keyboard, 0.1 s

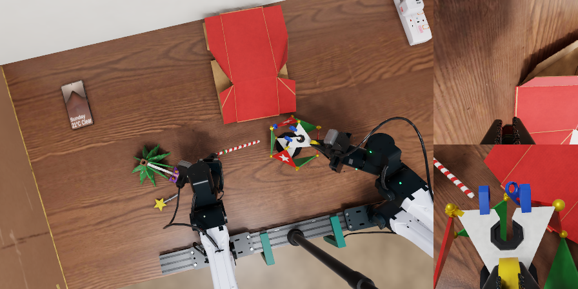R 281 875 114, -77 51 38, 44 0 90, 10. L -11 933 79, 10 72 69, -12 -68 72, 8. Camera 1043, 0 99 13, 100 0 0

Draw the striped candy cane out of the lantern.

R> x10 L> a1 f11 s4 k1 q1 l1 x8
